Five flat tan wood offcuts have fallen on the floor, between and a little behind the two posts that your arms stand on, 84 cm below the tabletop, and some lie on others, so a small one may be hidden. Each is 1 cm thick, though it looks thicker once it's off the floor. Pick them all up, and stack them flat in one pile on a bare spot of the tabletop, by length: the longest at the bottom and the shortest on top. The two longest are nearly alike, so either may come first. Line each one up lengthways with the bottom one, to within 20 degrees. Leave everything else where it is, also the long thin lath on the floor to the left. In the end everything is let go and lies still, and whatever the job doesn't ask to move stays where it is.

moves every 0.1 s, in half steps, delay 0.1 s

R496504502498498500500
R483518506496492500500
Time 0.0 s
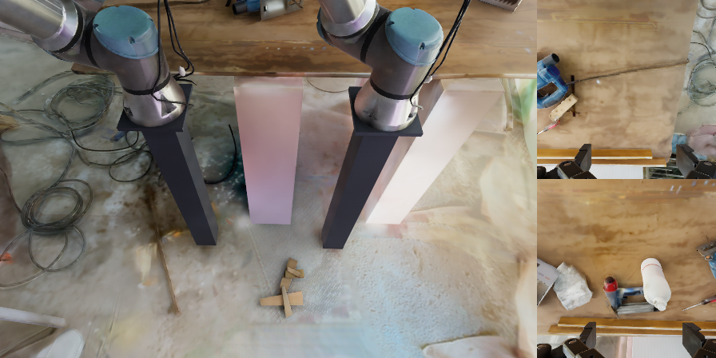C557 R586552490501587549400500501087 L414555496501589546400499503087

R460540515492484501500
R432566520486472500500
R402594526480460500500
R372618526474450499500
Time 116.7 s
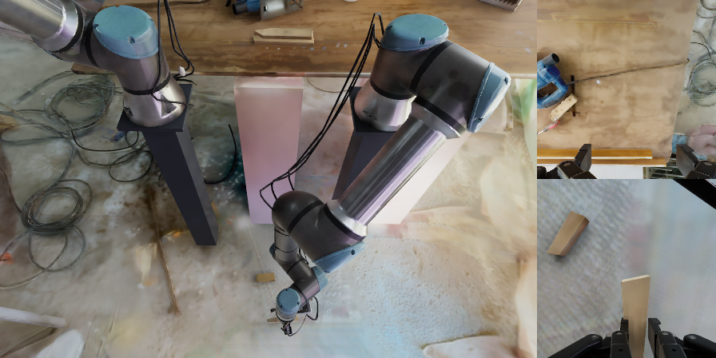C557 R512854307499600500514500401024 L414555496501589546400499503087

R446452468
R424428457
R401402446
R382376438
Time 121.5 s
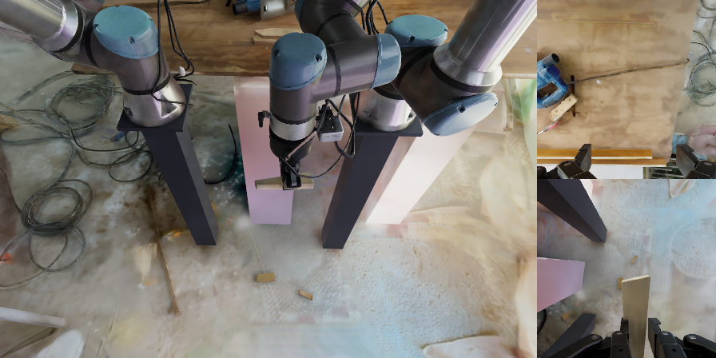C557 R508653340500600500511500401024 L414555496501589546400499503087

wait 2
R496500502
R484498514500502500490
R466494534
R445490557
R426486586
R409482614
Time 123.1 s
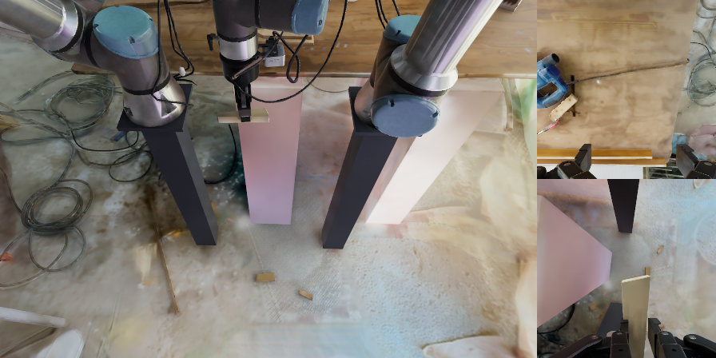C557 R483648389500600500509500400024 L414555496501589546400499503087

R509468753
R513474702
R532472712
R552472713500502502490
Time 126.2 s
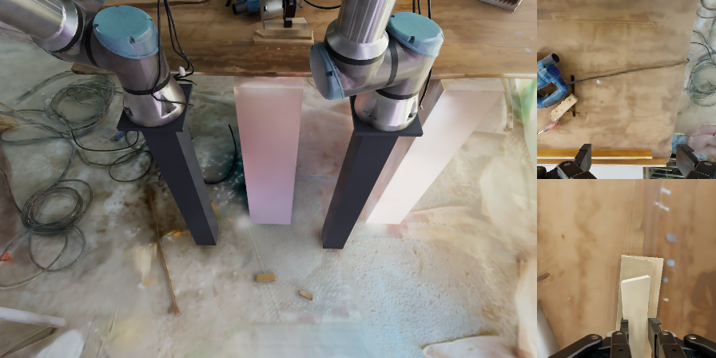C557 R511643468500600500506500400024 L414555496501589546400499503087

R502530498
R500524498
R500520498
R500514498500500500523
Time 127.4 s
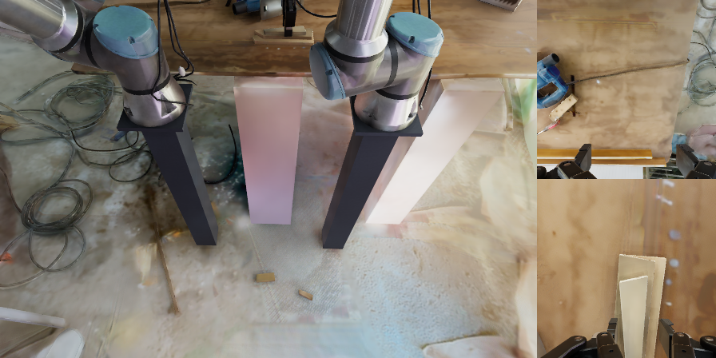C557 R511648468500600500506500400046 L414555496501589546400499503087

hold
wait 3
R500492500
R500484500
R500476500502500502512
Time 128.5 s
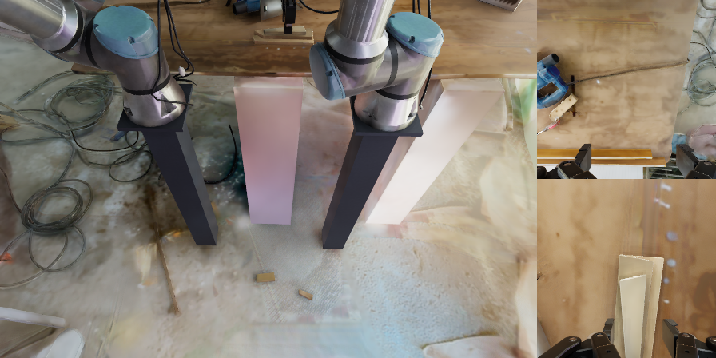C557 R511644468500600500506500400058 L414555496501589546400499503087

R500462500
R500460500
R500460500
R500470500
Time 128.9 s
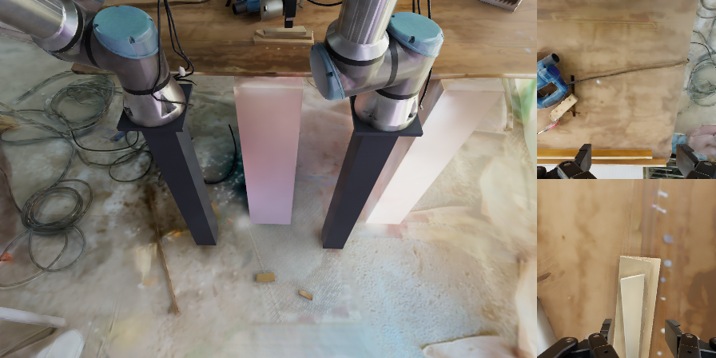C557 R511639468500600500506500400058 L414555496501589546400499503087

R500478500
R500488500
R500494500
hold
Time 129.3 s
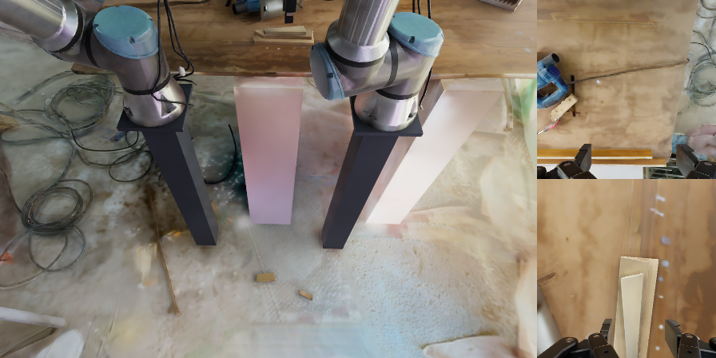C557 R511637468500600500506500400058 L414555496501589546400499503087

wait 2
R496500497
R484502486
R464508468
R439514445
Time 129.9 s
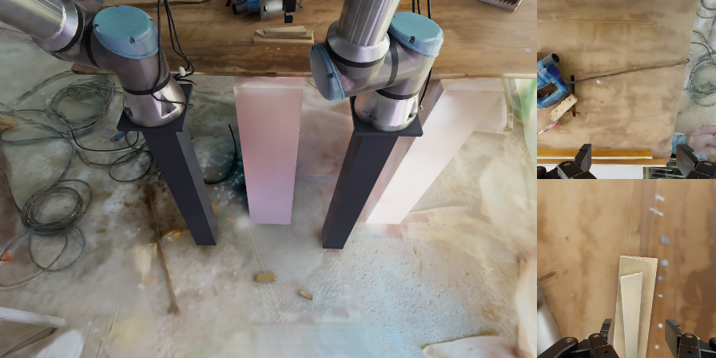C557 R510637467500600500506500400058 L414555496501589546400499503087

R415522416
R397528386
R384534355
R376538324
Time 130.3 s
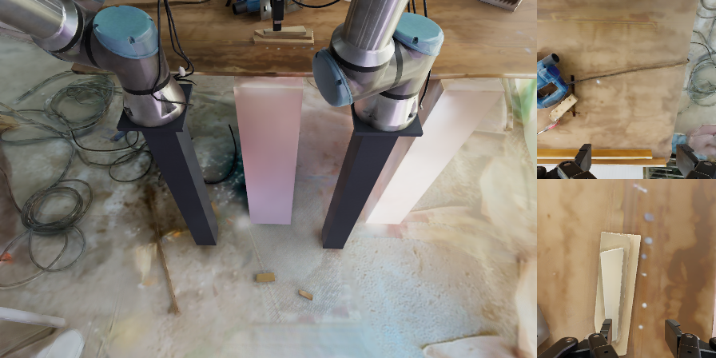C557 R499639457500600500506500400058 L414555496501589546400499503087

R376542294
R385546264
R416536309
R430538291
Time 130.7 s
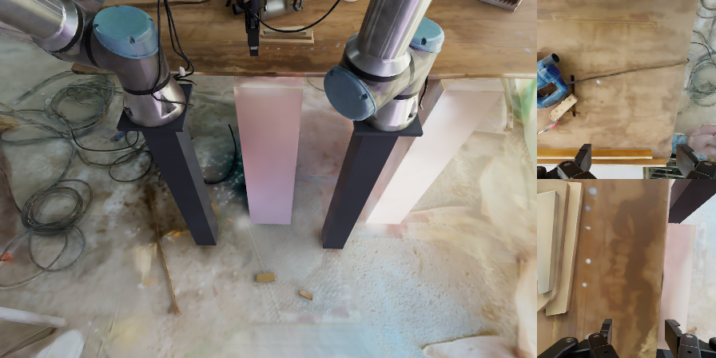C557 R484644433500600500506500400058 L414555496501589546400499503087

R448540273
R462544241
R476536289
R496538273
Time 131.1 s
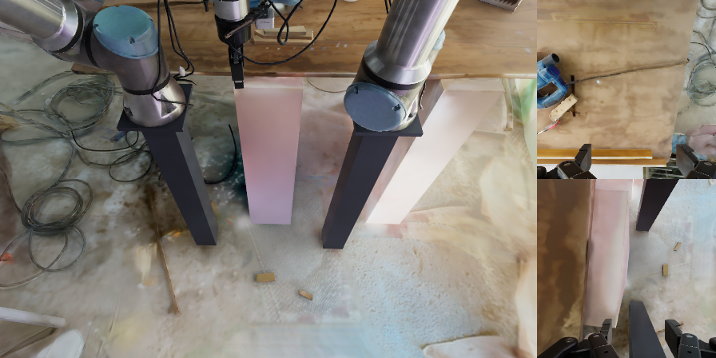C557 R478648406500600500506500400058 L414555496501589546400499503087

R520540264500498500500
R543542243
R542534295
R561536293
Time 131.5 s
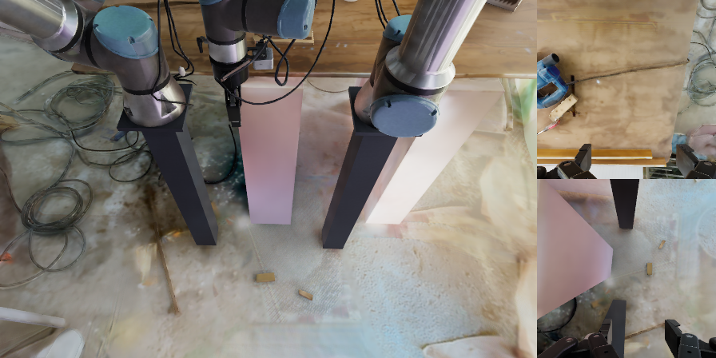C557 R480652378500600500507500400058 L414555496501589546400499503087

R580536299
R600536296
R615536301
R623534318
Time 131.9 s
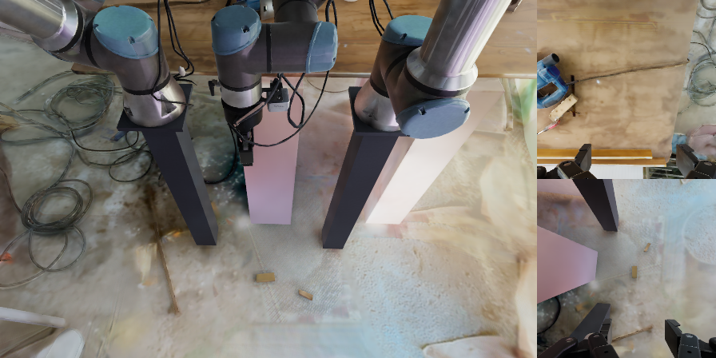C557 R489656354500600500507500400058 L414555496501589546400499503087

R622532342
R613528369
R597522400
R574518429
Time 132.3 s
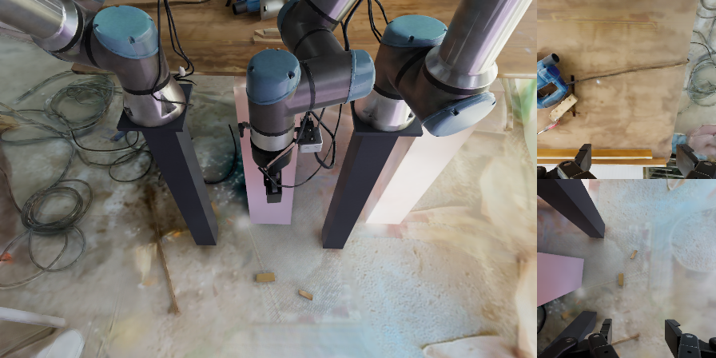C557 R502659335500600500507500400058 L414555496501589546400499503087

R549512456
R529508476
R517506488
R509504495
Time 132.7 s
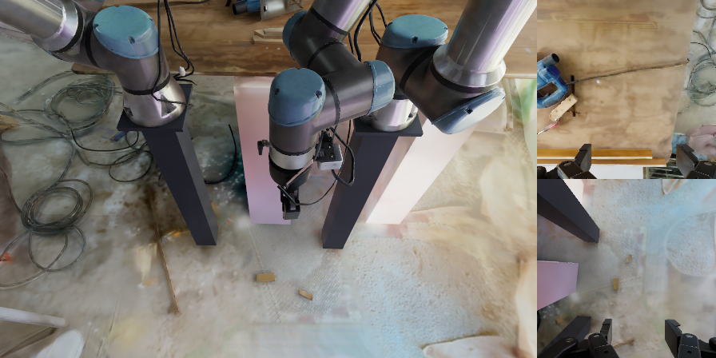C557 R508660330500600500507500400058 L414555496501589546400499503087

R506504497
R504502500
hold
hold
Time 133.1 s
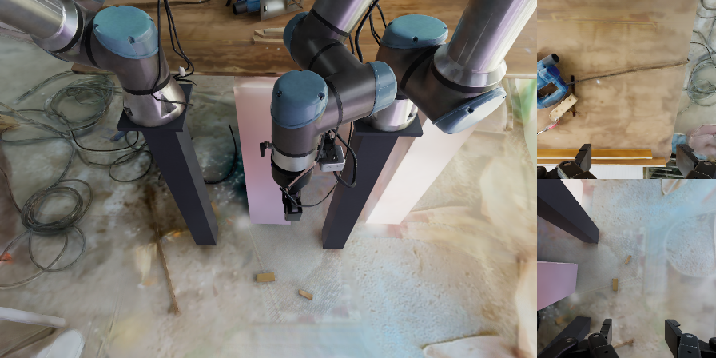C557 R509661330500600500507500400058 L414555496501589546400499503087

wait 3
R496502498
R485506496
R469512490
R446518484
R423530477
R400542472
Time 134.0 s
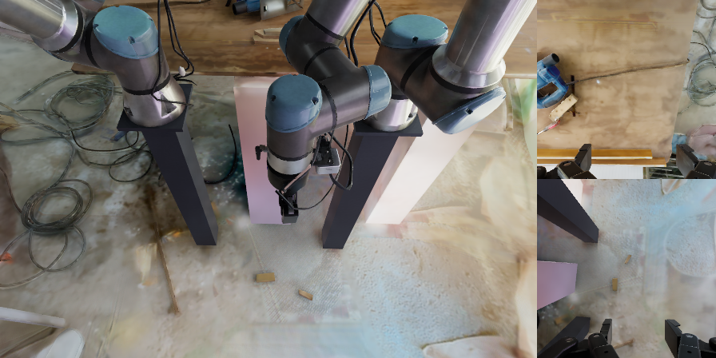C557 R505663329500600500507500400058 L414555496501589546400499503087

R379560468
R363578466
R349600466
R337624466
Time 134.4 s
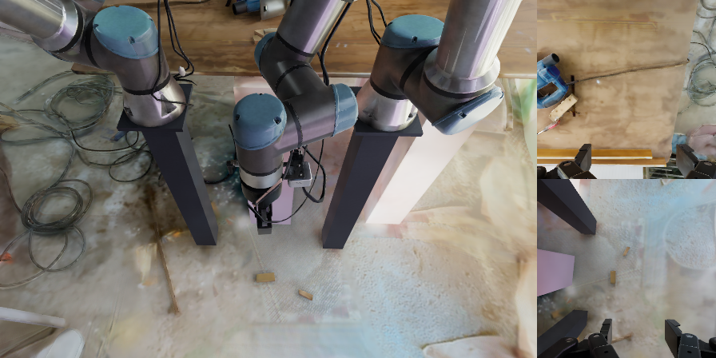C557 R490670325500600500507500400058 L414555496501589546400499503087

R331650468
R328678475
R331706482
R372666489
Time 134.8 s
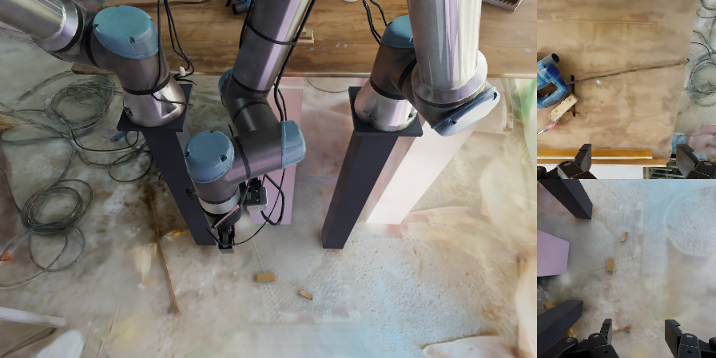C557 R470688321500600500507500400058 L414555496501589546400499503087

R379688497
R390710503
R393748513
R419704514
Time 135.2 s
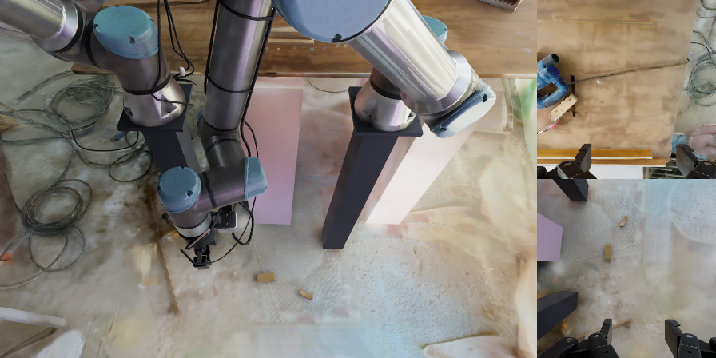C557 R455712321500600500507500400058 L414555496501589546400499503087

R430730523500498500500
R447752531
R463704527
R476732535
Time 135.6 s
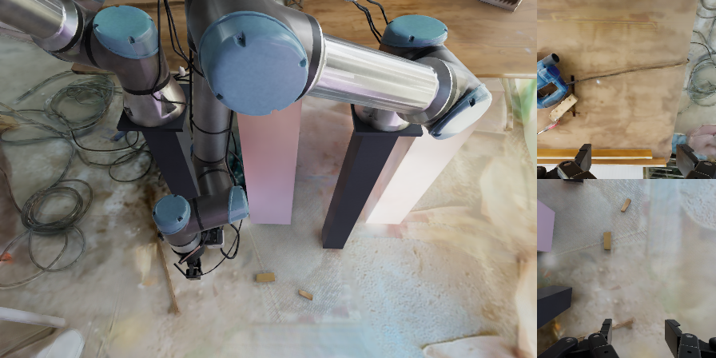C557 R447740323500600500508500400058 L414555496501589546400499503087

R495754543
R500706536
R520732546
R541748553
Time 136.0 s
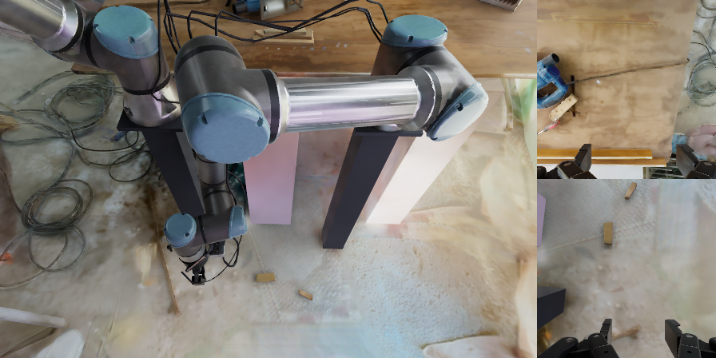C557 R446767328500600500508500400058 L414555496501589546400499503087

R538698544
R559718551
R579726557
R605742564
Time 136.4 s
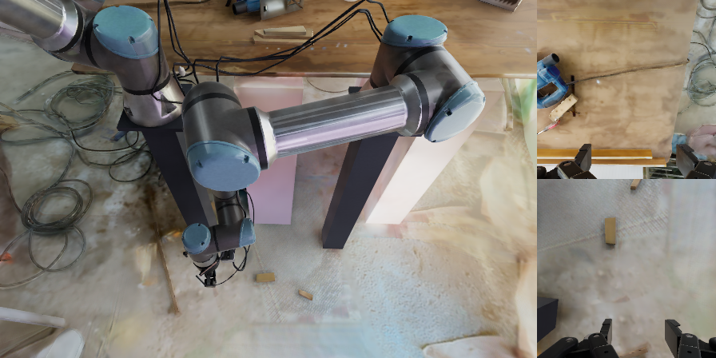C557 R452793333500600500508500400058 L414555496501589546400499503087

R589692552
R605690554
R617682552
R632682554
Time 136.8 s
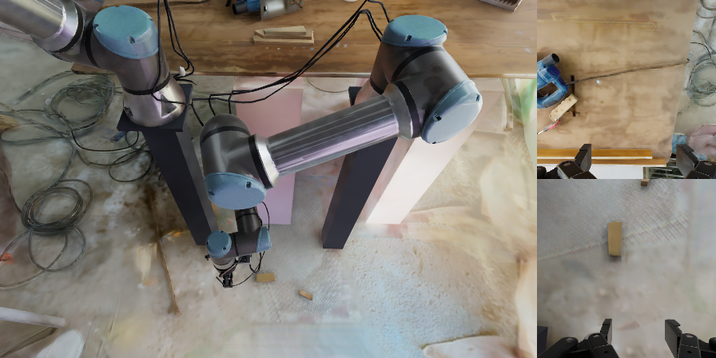C557 R464818340500600500508500400058 L414555496501589546400499503087

R642676555
R643660551
R637638546
R622614540
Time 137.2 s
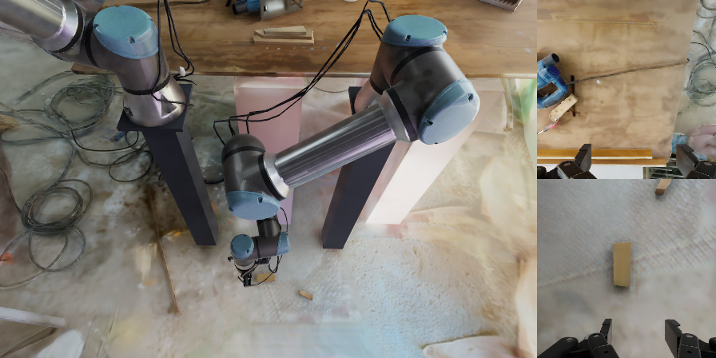C557 R481839346500600500508500400058 L414555496501589546400499503087

R598588530
R573562521
R546538515
R525520509
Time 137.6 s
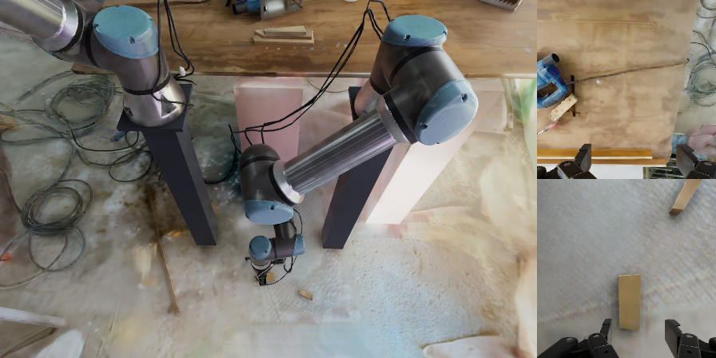C557 R492849350500600500508500400058 L414555496501589546400499503087

R513510505
R504504502
hold
hold
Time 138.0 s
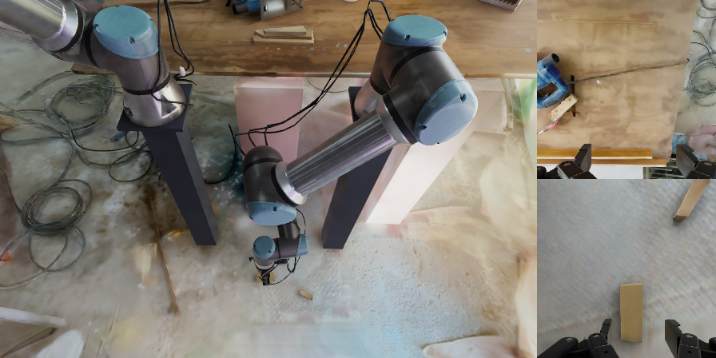C557 R494850350500600500508500400058 L414555496501589546400499503087

hold
R498510502
R501520506
R501530508
R503536510
R503538508500498500500
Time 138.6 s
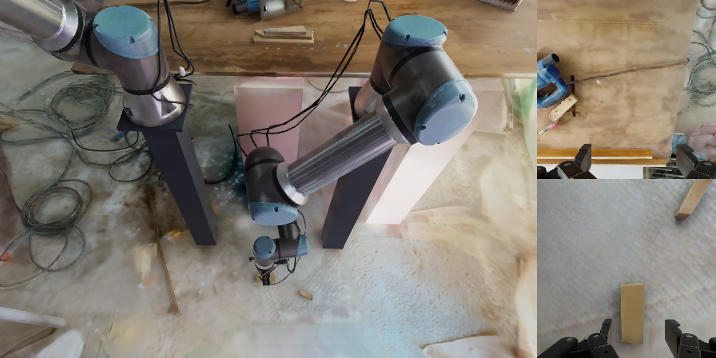C557 R494852351500600500508500400058 L414555496501589546400499503087

R503540508
R503542506
R502542504
R502540504
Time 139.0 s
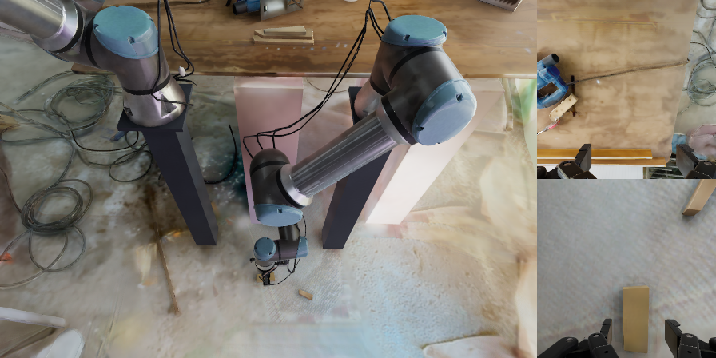C557 R494857352500600500509500400058 L414555496501589546400499503087

R502540502
R500536502
R500532500
R500524500
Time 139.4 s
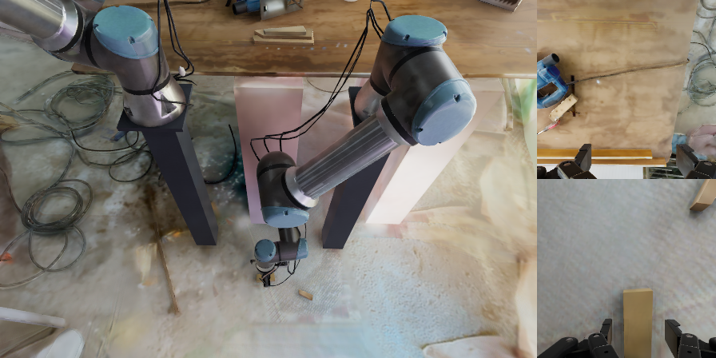C557 R494862352500600500509500400058 L414555496501589546400499503087

R500520500
R500514500500500500460
R502508500500500500460
R502504500500500500460
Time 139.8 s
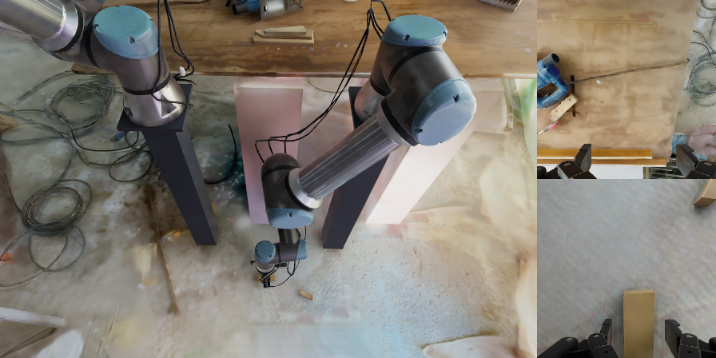C557 R494864352500600500509500400058 L414555496501589546400499503087

hold
R500500500500500500460
R500500500500500500468
R500500500500500500469
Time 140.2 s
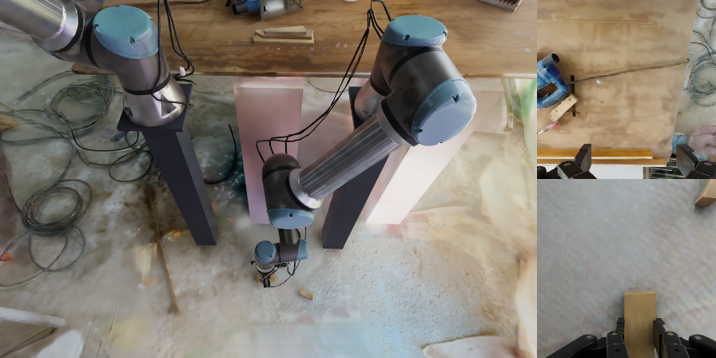C557 R494864352500600500509500400031 L414555496501589546400499503087

R500500500500500500469
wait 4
R500494500
R500486500
R500476500
R496466500
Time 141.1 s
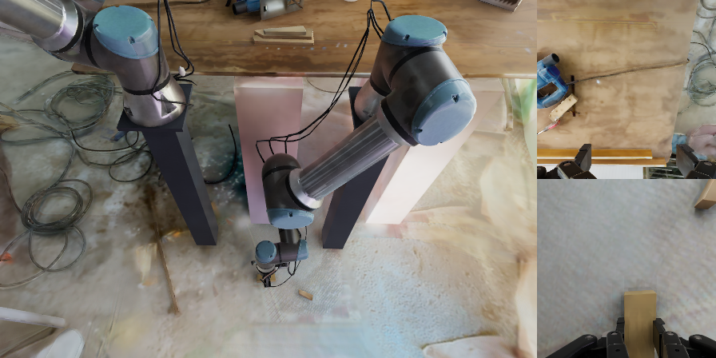C557 R495864352500600500509500400031 L414555496501589546400499503087

R494460501
R496458500
R494456501
R494456499
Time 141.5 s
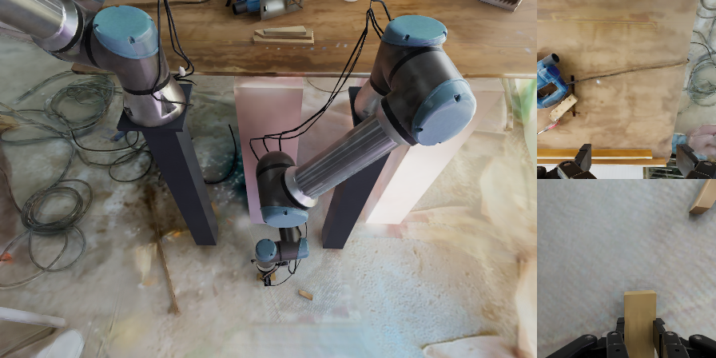C557 R495859352500600500509500400031 L414555496501589546400499503087

R494466499
R494476499
R496486498
R496492498
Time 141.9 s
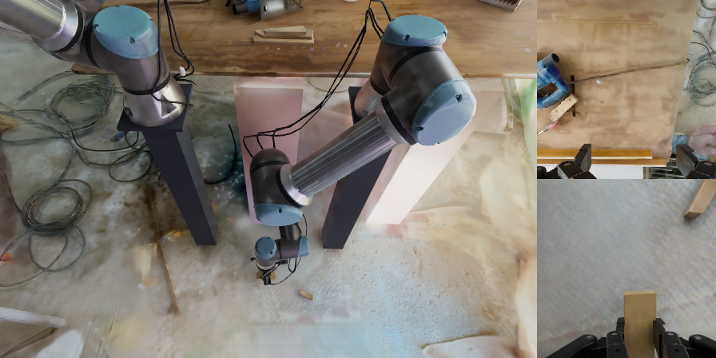C557 R495855352500600500509500400031 L414555496501589546400499503087

R496496498
hold
hold
hold
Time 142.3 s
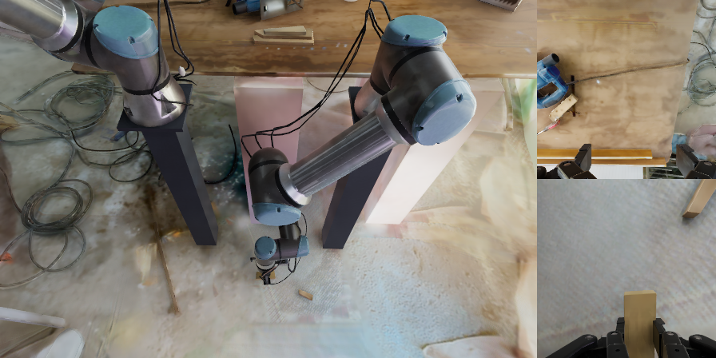C557 R494855352500600500509500400031 L414555496501589546400499503087

hold
hold
hold
R504502502
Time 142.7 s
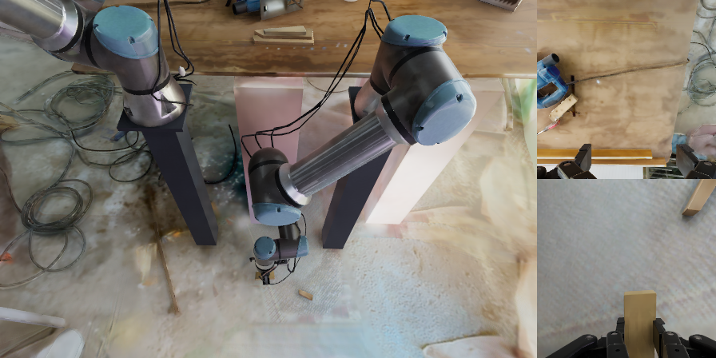C557 R493855352499600500509500400031 L414555496501589546400499503087

R506502501
R504500502
R498496500
R483486496
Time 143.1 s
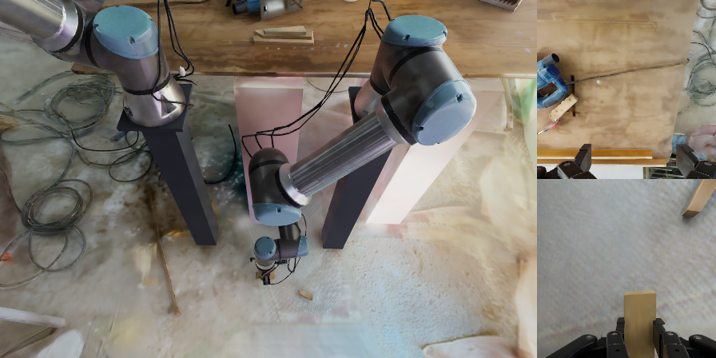C557 R494855352500600500509500400031 L414555496501589546400499503087

R463470490
R431448482
R402424474
R379398466
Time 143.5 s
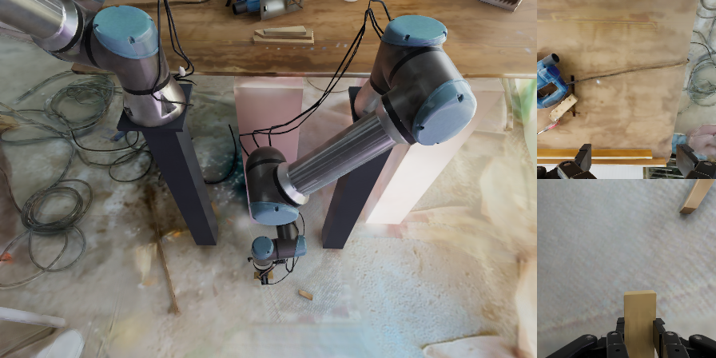C557 R490851351500600500509500400031 L414555496501589546400499503087

R358370457
R345342448
R336312441500502500490
R371346451
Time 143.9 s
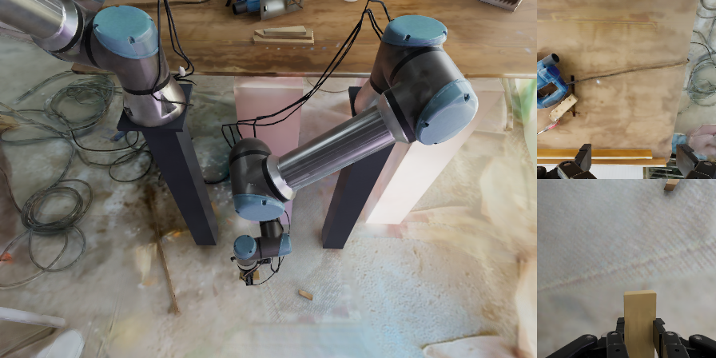C557 R473836346500600500509500400031 L414555496501589546400499503087

R373324447
R374298443
R371258433
R399298446
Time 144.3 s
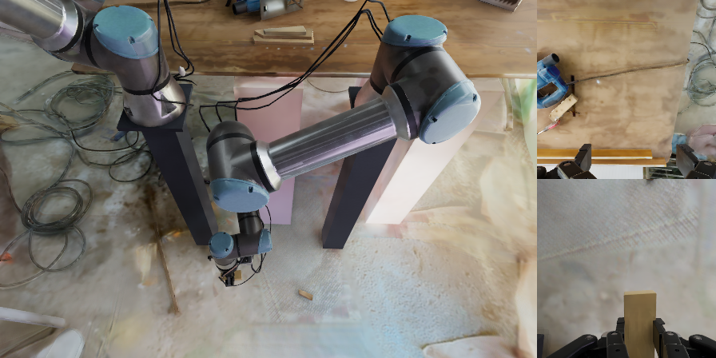C557 R458814339501600500508500400031 L414555496501589546400499503087

R408272441500502502490
R422248437
R442294451
R451260446
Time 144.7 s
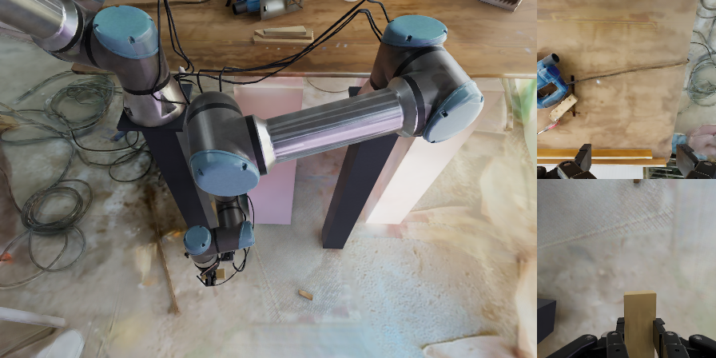C557 R447787332500600500507500400031 L414555496501589546400499503087

R469236445
R481284456
R497254456500502500490
R519234457
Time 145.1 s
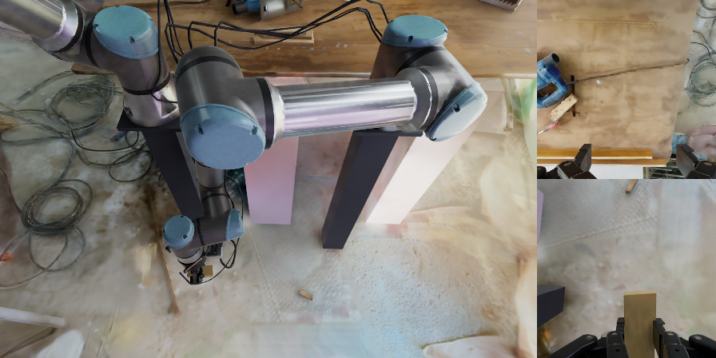C557 R443759326500600500507500400031 L414555496501589546400499503087

R522286467
R543262469
R567252474500502500490
R560302481
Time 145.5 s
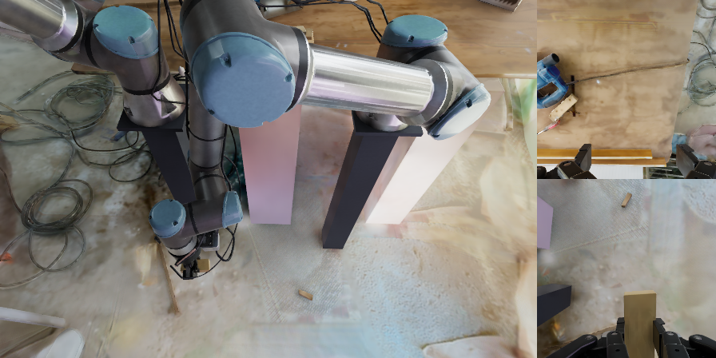C557 R447731322501600500506500400031 L414555496501589546400499503087

R583286484
R606282491500502502490
R630270496
R611318501
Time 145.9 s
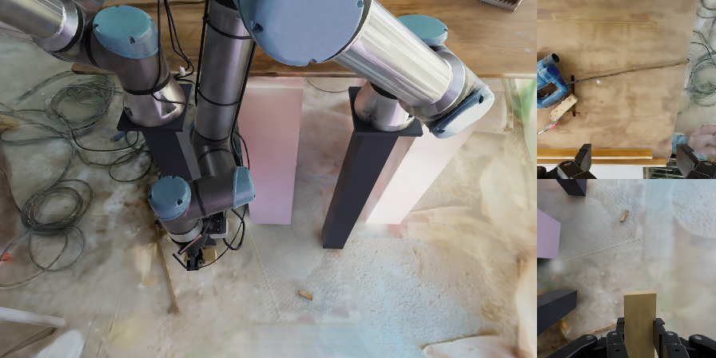C557 R457705320501600501506501400031 L414555496501589546400499503087

R626326507498502500490
R639338515
R656342521
R667350528500502500490
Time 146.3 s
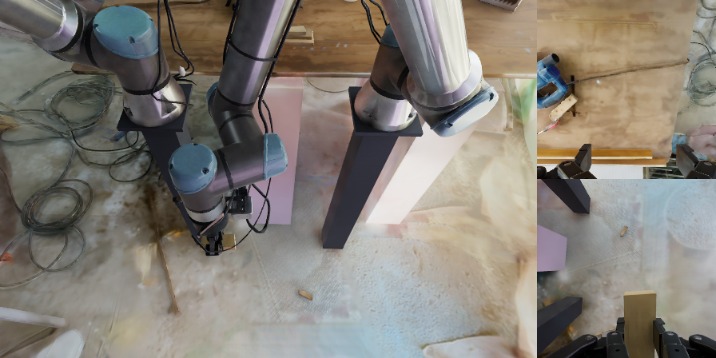C557 R472684322500600500505500400031 L414555496501589546400499503087

R669366532
R663386534
R651408536
R635426536
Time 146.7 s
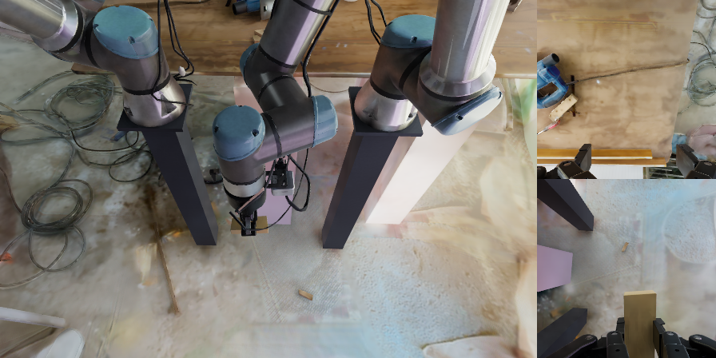C557 R492668325501600500504500400031 L414555496501589546400499503087

R615444532500502502490
R592460527
R567474520
R542484513
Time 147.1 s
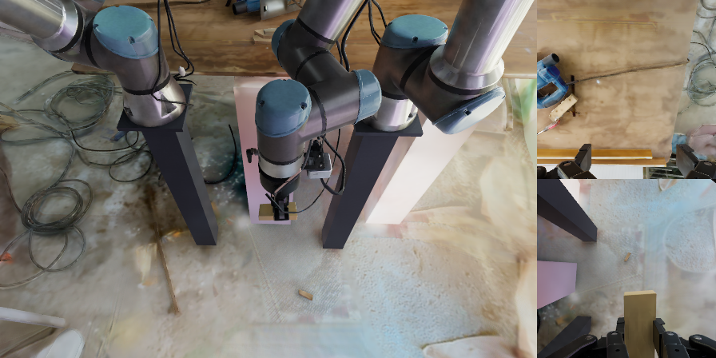C557 R505662329500600501504501400031 L414555496501589546400499503087

R525490507
R512494503
R506496501
R502498500
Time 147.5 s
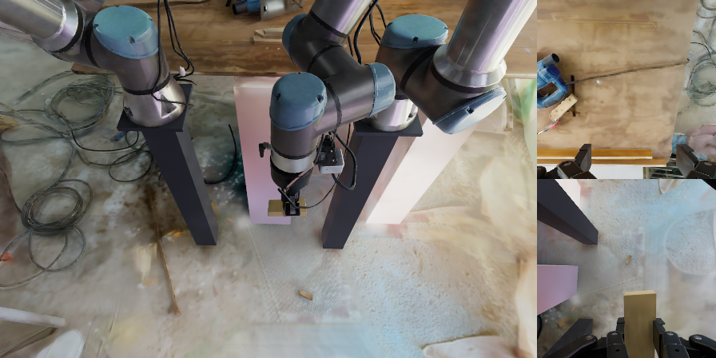C557 R508661330500600501504501400031 L414555496501589546400499503087

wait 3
R497498504
R484496514
R464492533
R439488558
R416482587
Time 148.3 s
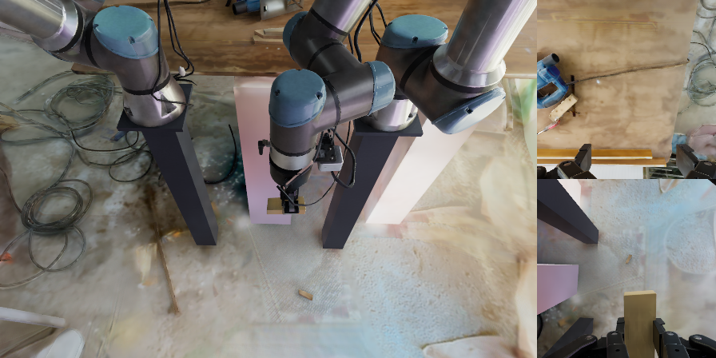C557 R506660332500600501504501400031 L414555496501589546400499503087

R397476615
R385472647498502500490
R379466678
R381462710
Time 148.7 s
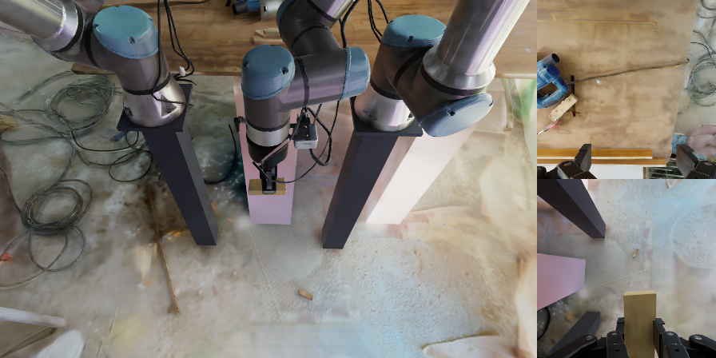C557 R494658346500600500503500400031 L414555496501589546400499503087

R388458739
R419468691
R435466709500502500490
R451462728
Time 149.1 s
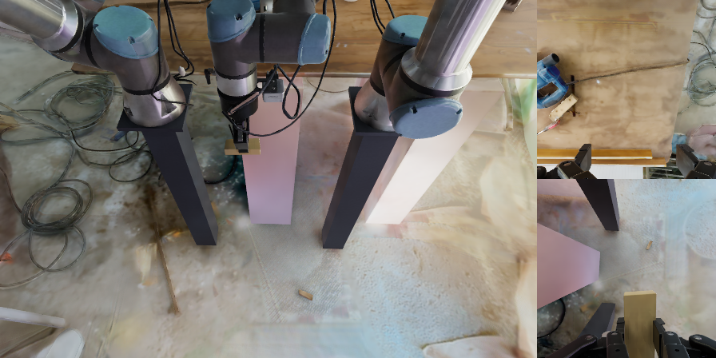C557 R481653372500600500503500400031 L414555496501589546400499503087

R467458760
R482464712
R502462727
R525460737500502500490
